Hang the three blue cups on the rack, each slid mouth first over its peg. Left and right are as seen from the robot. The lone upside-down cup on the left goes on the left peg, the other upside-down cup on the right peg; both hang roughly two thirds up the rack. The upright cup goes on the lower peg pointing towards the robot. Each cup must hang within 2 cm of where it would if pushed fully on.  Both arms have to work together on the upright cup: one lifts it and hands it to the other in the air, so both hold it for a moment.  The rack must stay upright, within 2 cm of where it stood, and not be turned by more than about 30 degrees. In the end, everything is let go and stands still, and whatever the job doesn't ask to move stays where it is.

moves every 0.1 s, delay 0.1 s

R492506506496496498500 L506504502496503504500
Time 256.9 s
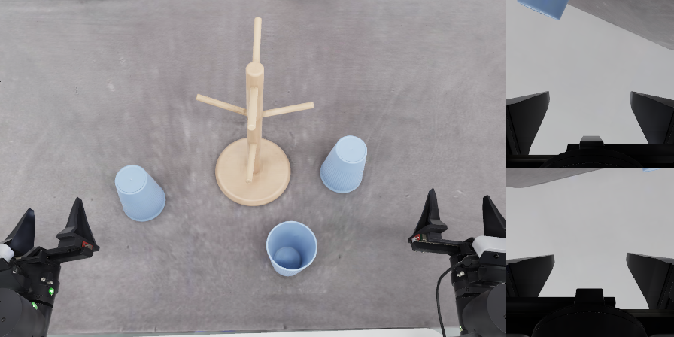C566 R579665312504505600402480505088 L427671310499511599407537495088

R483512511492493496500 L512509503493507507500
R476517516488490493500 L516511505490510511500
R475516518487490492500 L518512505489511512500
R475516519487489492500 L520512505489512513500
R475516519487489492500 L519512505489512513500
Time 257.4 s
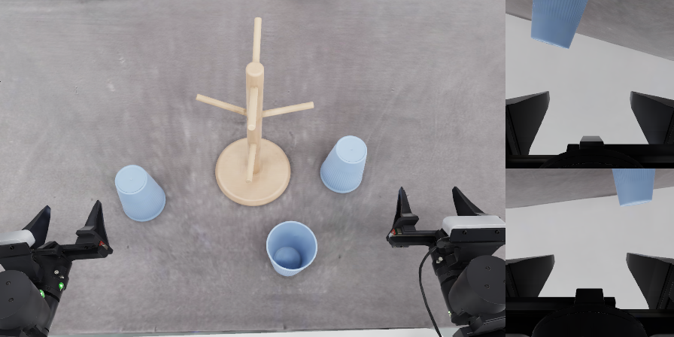C566 R570673317491523597401488494088 L434676312509526596403525502088

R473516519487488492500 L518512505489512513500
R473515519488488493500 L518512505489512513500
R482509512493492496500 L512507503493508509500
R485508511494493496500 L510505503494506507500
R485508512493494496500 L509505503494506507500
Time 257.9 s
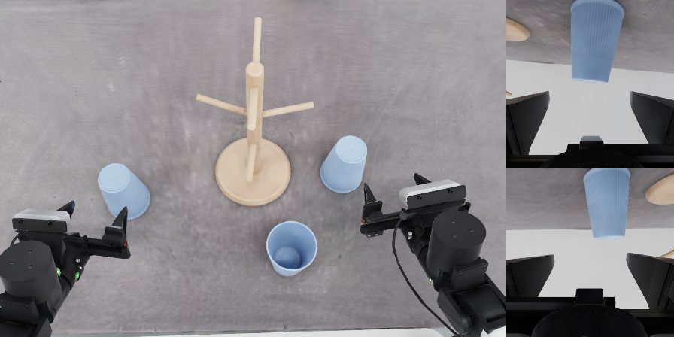C566 R559680324479542588402496479088 L441682314519544588402510516088

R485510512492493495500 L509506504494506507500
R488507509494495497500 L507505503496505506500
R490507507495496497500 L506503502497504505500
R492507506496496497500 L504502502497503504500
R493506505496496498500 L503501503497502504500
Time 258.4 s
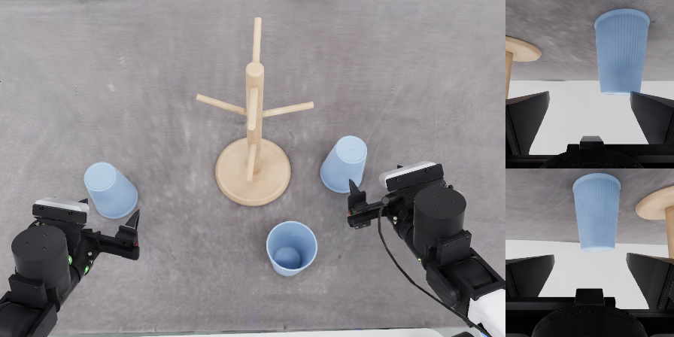C566 R554684327475551582404499472088 L445685314523553582403504524088

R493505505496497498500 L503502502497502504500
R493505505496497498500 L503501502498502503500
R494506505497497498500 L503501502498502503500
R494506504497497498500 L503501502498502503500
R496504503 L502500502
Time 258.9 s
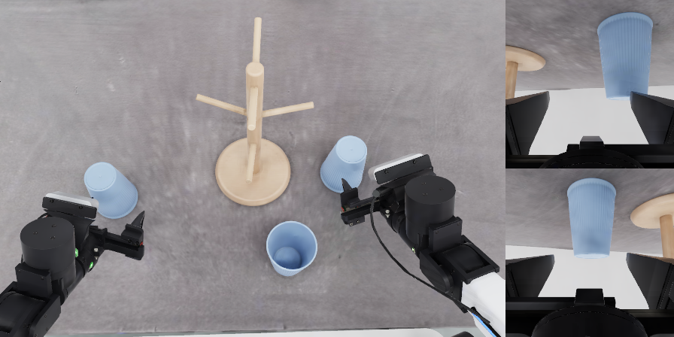C566 R551686329473556578405500468088 L447687315523557578404501528088

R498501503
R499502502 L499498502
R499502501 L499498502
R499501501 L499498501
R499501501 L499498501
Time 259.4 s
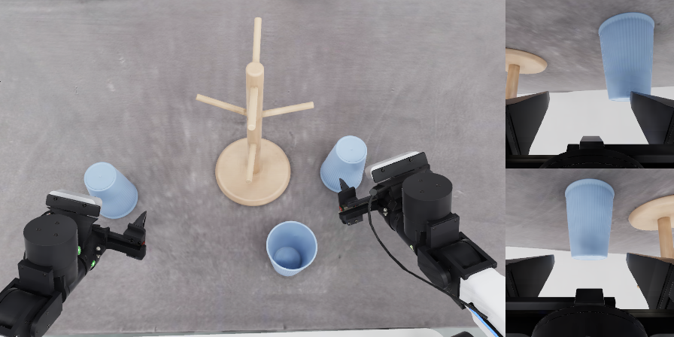C566 R550686329472557578406500466088 L448687315523558578404500529088

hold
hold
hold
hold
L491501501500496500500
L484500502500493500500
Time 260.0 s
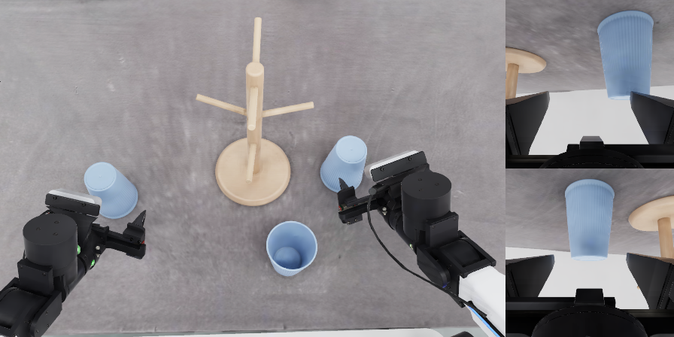C566 R550686330472557577406500466088 L447686315522558578404500528088

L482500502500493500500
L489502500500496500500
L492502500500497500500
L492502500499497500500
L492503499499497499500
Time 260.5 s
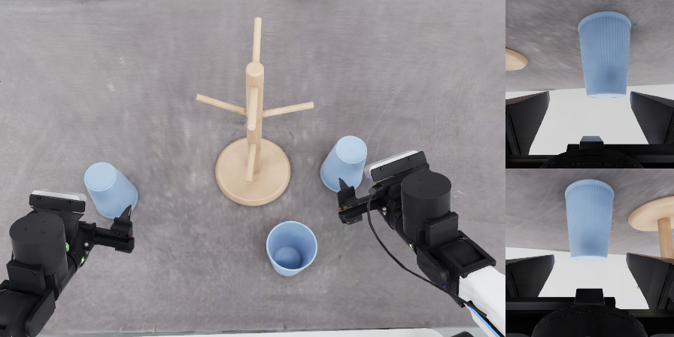C566 R550686330472557577406500466088 L441686317515558580402499519088

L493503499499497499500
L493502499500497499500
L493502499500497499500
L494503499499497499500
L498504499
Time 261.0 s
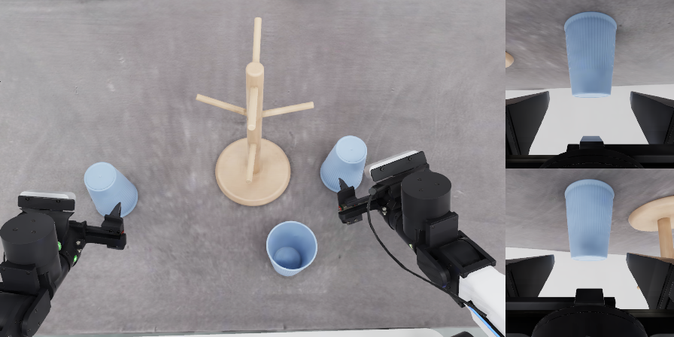C566 R550686330472557577406500466088 L436686317510558581401499513088

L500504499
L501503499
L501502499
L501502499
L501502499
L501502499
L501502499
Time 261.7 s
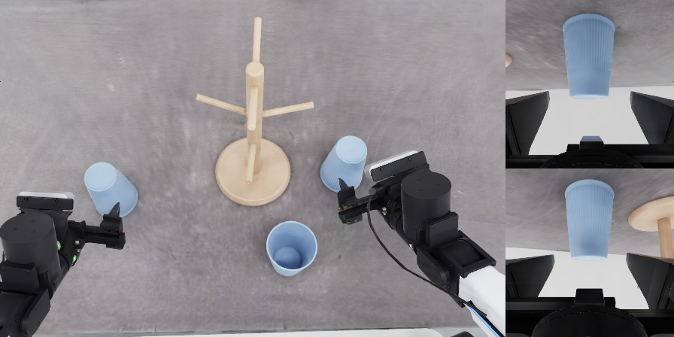C566 R550686330472557577406500466088 L436686317509558581401500512088

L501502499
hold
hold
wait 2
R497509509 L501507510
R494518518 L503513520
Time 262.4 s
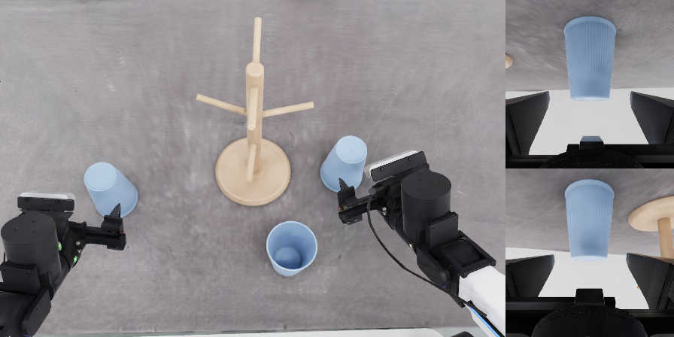C566 R550687330473557577406500466088 L436687317509559580401500512088

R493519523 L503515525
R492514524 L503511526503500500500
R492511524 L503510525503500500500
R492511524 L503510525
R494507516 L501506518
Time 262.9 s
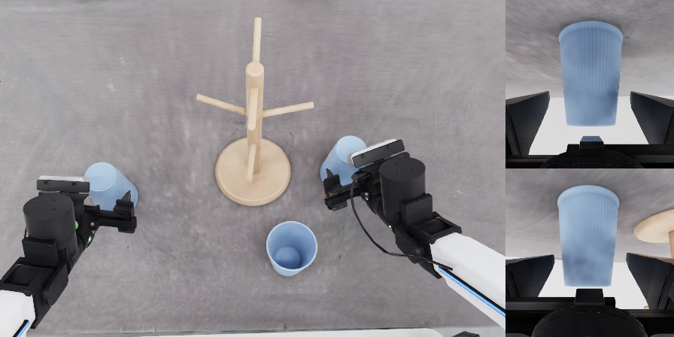C566 R546697339473559576406500466088 L438696326509560579401500512088

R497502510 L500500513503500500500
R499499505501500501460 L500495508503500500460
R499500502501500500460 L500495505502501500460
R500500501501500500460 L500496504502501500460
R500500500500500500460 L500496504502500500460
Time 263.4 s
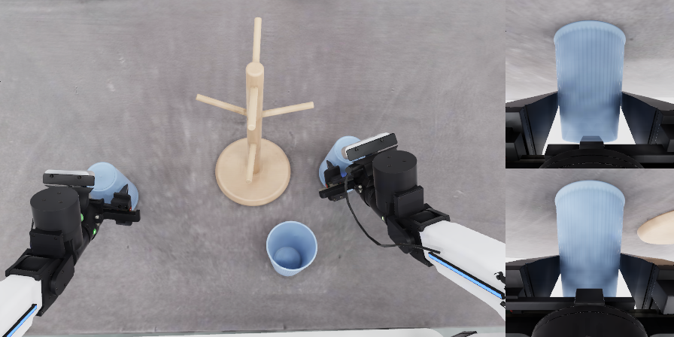C566 R545698343472558576406500466066 L438698330510560580401500512066

R500500500500500500460 L500495504502500500460
R500501500500500500460 L500496503502500501460
R501483500499502504490 L503480505500500497490
R501465500499504507490 L505464506499499494490
R501459500497507513490 L509462508496497487490
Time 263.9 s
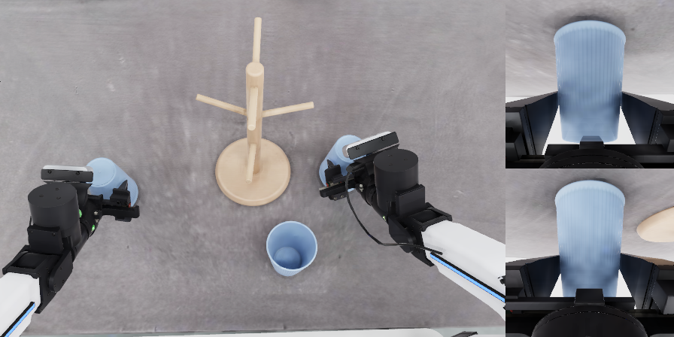C566 R545695343472558577406499467066 L439693331510558581401501512066

R502468498495509518490 L512472508492496482490
R503475497493509520490 L514478509491496480490
R503473498494510521490 L514477510492496479490
R502472499495510521490 L513476510492496479490
R502472499494510521490 L513475510492495478490
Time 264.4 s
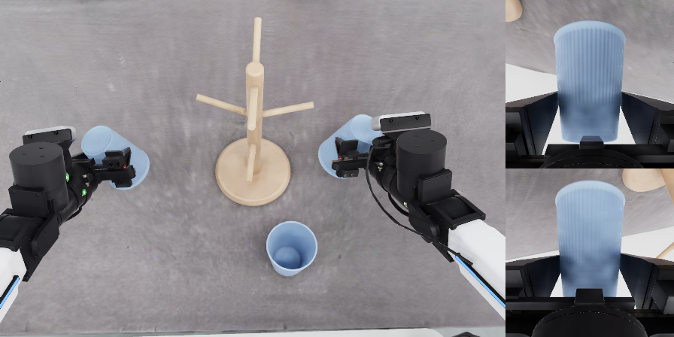C566 R546679343467554578406471480066 L444677337522559577404529506066

R502472499494510521490 L514475510492495479490
R502471499495510521490 L514476510492496479490
R502472499495510521490 L514475511492496479490
R502472500495510521490 L513475511492495478490
R502471500495510521490 L514474511492495478490
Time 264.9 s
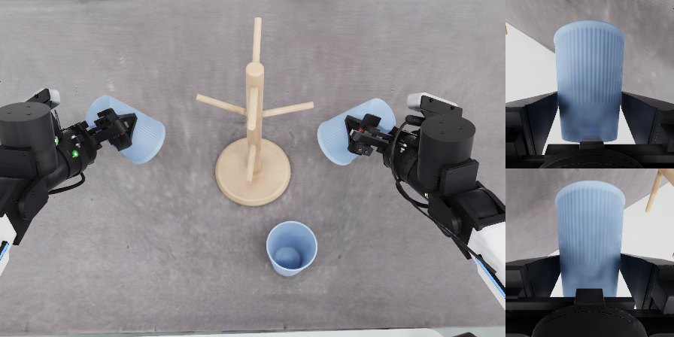C566 R547665343463549579418442497066 L450664344537557574419558496066

R502471500495510521490 L513475511492495479490
R503470499495510521490 L514474511492496479490
R503470499495510522490 L514474512492496479490
R503471499495509520490 L513475511493496480490
R502474500495508518490 L512477510493496482490
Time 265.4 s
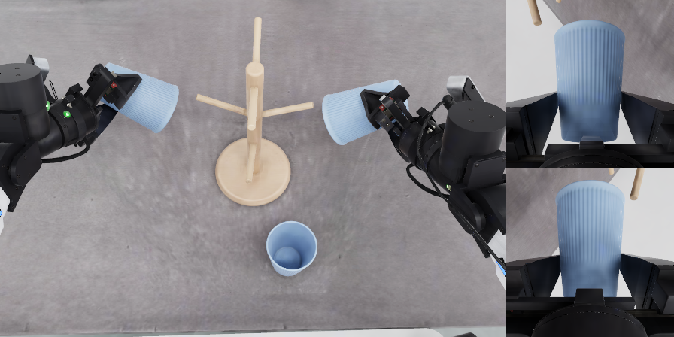C566 R548651343460542582442420512066 L456651350549549572442580484066

R502484500497505511490 L508486506495498488490
R501493500499503506490 L504496502497499495490
hold
hold
hold
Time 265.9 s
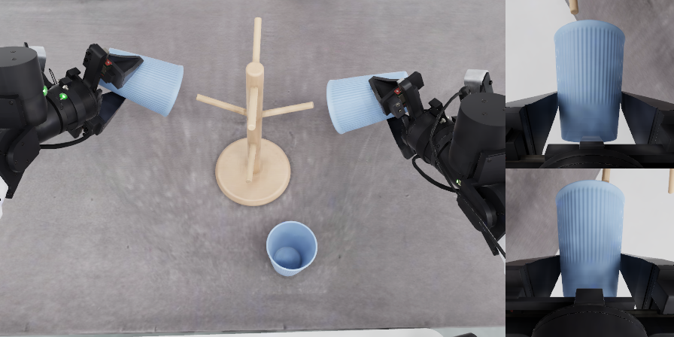C566 R548646343459539582454413518066 L458646352553546571454586479066

hold
hold
hold
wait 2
R487506501501498499490 L513504495500502499490
R473513503502497499490 L527508490501503499490
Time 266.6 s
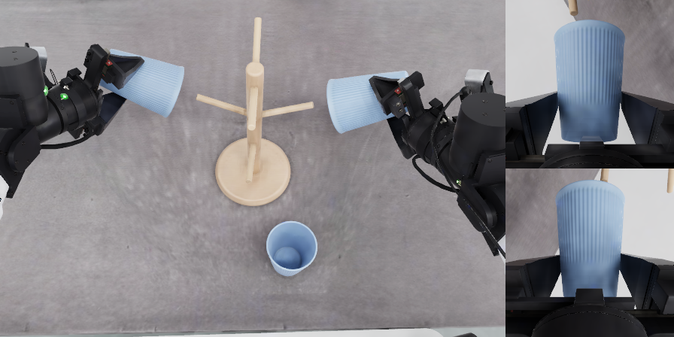C566 R547645343459539583454413518066 L459647352554546571453586479066

R466517504502497499490 L535513489502503499490
R470515504503499500490 L532513493503501499490
R480508504503501500490 L521510498503500499490
R484507504503501500490 L517508499503500499490
R486507503503501500490 L515509499
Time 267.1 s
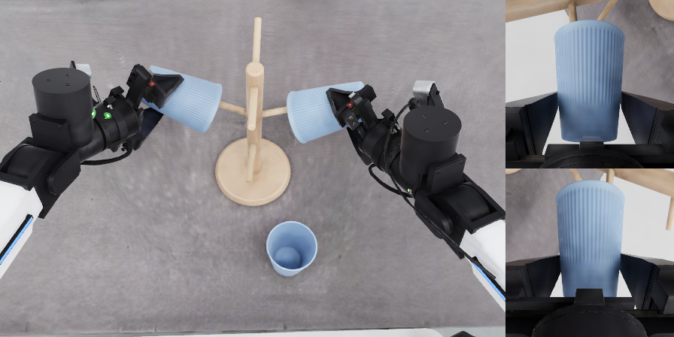C566 R533653343455537581452413513066 L473652348558544569454587483066

R487508503 L515510498
R489507503 L511508499502499500490
R494504502 L507505500
R497504502501501500490 L505505501
R497504502 L504506500
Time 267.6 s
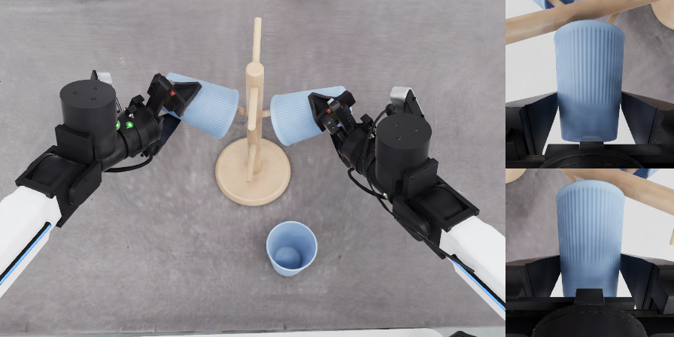C566 R528656344455536582452413512066 L479655347558542570454587485066

R496506501 L504509499
R496506501 L504508499
R498505502 L503506500
R499504502501501499490 L503506500501500500490
R499504501 L502506500
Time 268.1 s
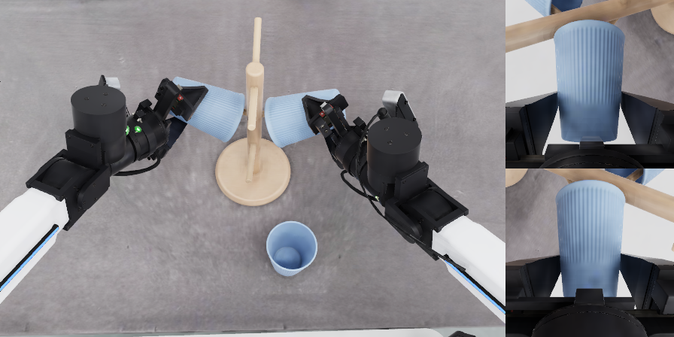C566 R526659344455535582453413511066 L481657347558542570454588486066

R500503501501501499522 L501505500501500500522
R501502501501501499522 L500503500501500500522
R502501501500501499519 L500502500500500500519
R502503501 L499503500
R502503500 L499504499
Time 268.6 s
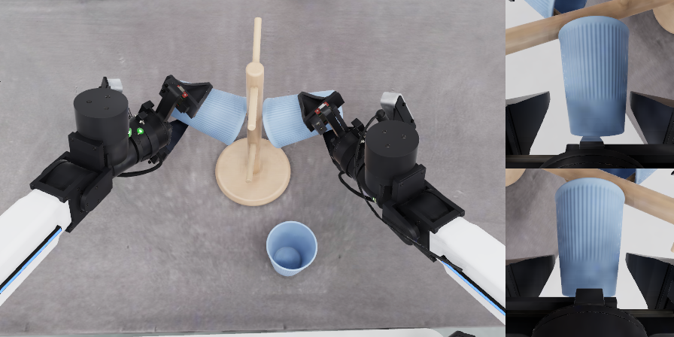C566 R525659344455534583453412510086 L482657347558541570454588487087

R501503500 L499504499
R501502500 L499504499
L499503500
hold
hold
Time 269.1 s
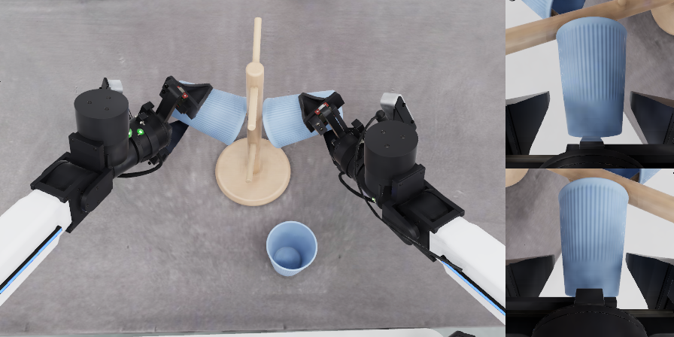C566 R526660344456535582452413511086 L482658347558541570454588486087

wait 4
R507495488 L494495491
R513490475 L487491483
R511493479 L489491486
R511497478501495495500 L487491484503502501500
R513496472502491490500 L483490478504504502500
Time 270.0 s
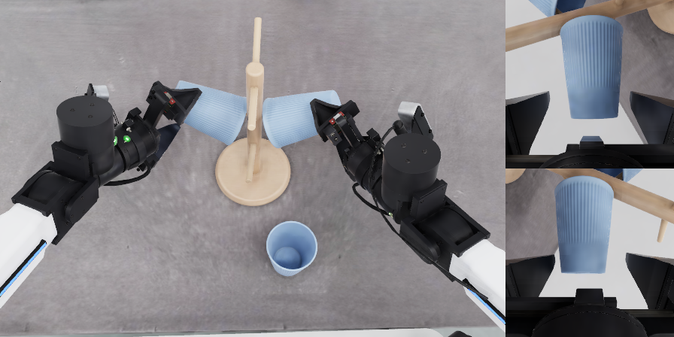C566 R529655338455533583452413509086 L477656342558541571454588486087

R509497478502492492500 L488489484504504502500
R506499481503491490500 L491490484506506503500
R506503478503488487500 L489492481509509504500
R504504473505485485500 L490491476512511505500
R501510472505484484500 L495494474513512506500
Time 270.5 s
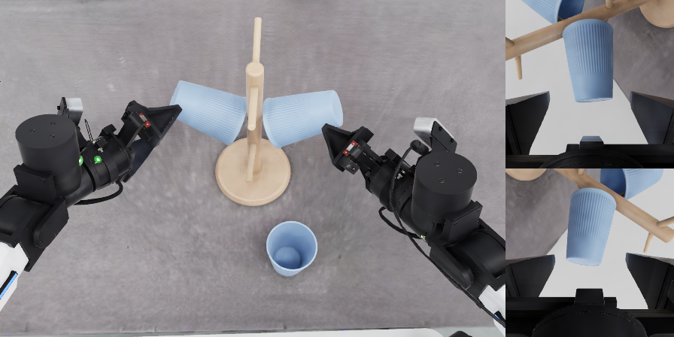C566 R534652327449535579439421495086 L471651334562537570450586498087

R497517472505485484500 L502499472513513506500
R495519473506485484500 L504501471514512506500
R494520474506485484500 L508502471514512505500
R493521475506485485500 L510503471514512505500
R493522475506484485500 L511503471514512505500
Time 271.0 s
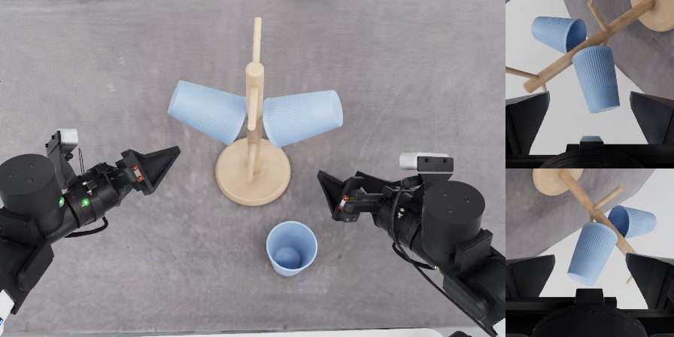C566 R533659315442541570425440473086 L472653321571531564444580523087

R493523476506484485500 L511503471515512505500
R494523476506485485500 L511503471515512505500
R494524477506485485500 L511503471515512505500
R495525479507486484500 L510503471515512505500
R496526480507486484500 L510504471514512505500
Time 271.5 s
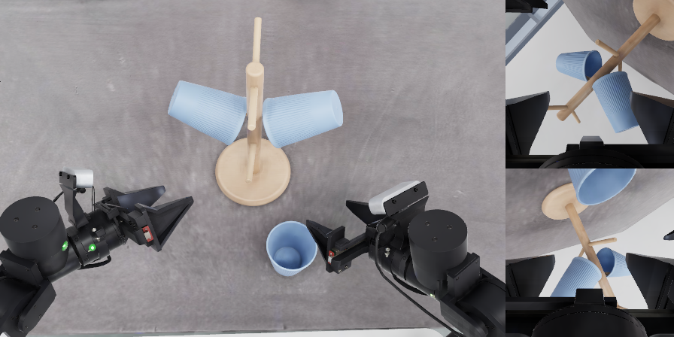C566 R530670304437550560422462450086 L476656307579525556444568548087

R496526481507486485500 L510504470514512505500
R496525481506486486500 L510505471514512504500
R498516488504491491500 L506503481509507503500
R498513490504492492500 L505502484508506503500
R498513490504493492500 L505501484508506503500
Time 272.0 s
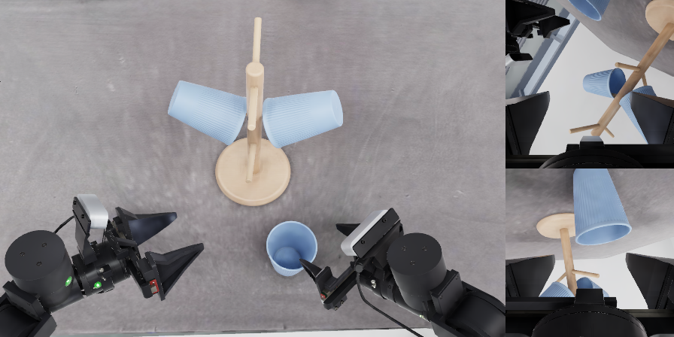C566 R528680296437558552428483432086 L481659295586522547449554567087

R498515489504492492500 L505503483508506503500
R499511492503495494500 L504502487506504502500
R499509494502496496500 L503502490505503501500
R499508495501497496500 L502501492504503501500
R499508495501496497500 L502500492504503501500
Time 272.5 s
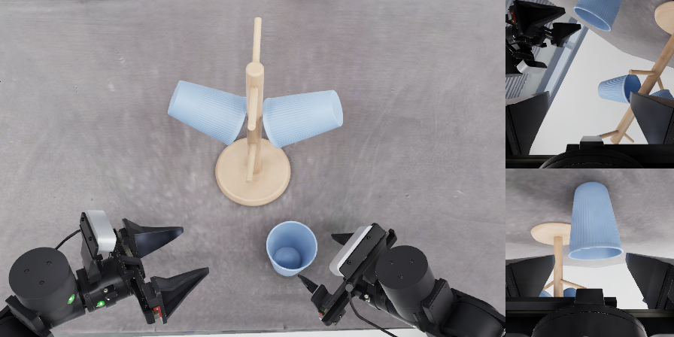C566 R528685293439561549434494425086 L483661289588521542453546576087

R500508495501497497500 L502500492504503501500
R499508494501496497500 L502501492504503501500
R499507494502496497500 L502501493504502501500
R499504496501498498500 L501500495
R500502499 L500499498
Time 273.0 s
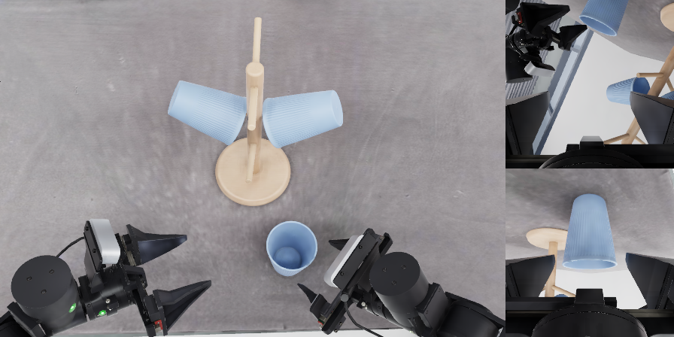C566 R527688290439564548438500421086 L484662286590521539456541580087

hold
L500498499
L500498499
L500498499
hold
hold
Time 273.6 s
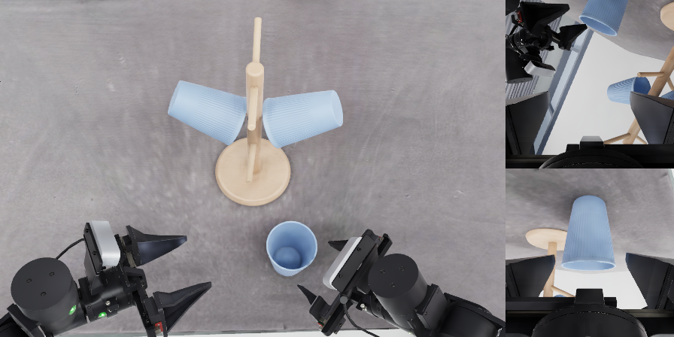C566 R527688290440564548439501421086 L484662286590521539456540580087

hold
R492508506
R485515512
R482517515
R481514515
R481513515
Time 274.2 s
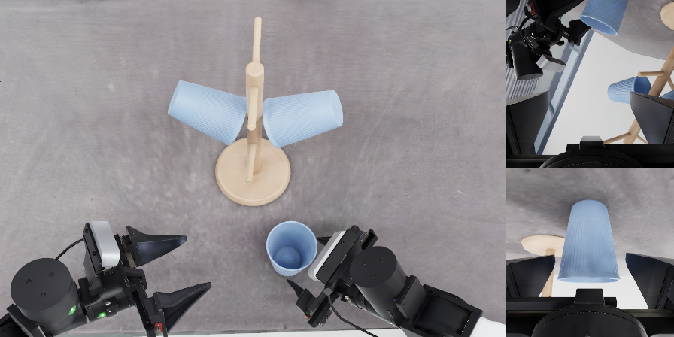C566 R523695294441565547438500421086 L484662286590521539456540580087

R482514514
R487508510
R492504506
R496500503501499501460
R498500501501499500460
